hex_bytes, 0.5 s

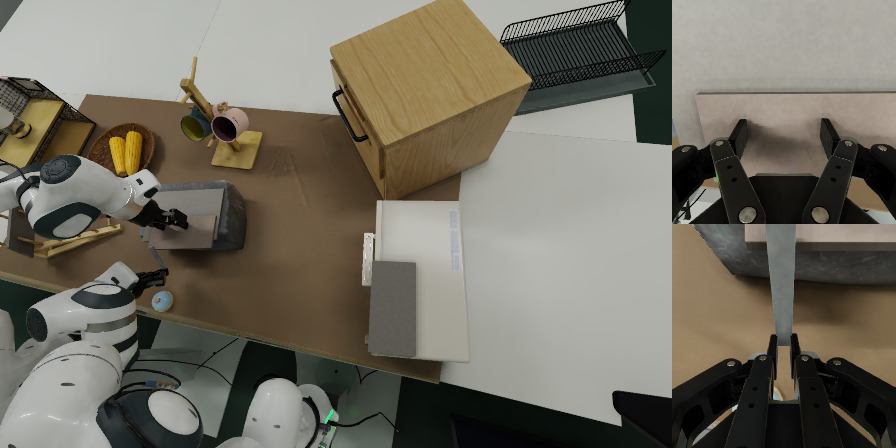R -648 845 180, 4 88 47, 100 -3 -3, 14. L -591 784 303, 1 100 1, 100 -1 -2, 71. Camera 921, -14 93 34, 99 15 0

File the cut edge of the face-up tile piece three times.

800AEF7E58046EA7F3FFF800800800800800800326
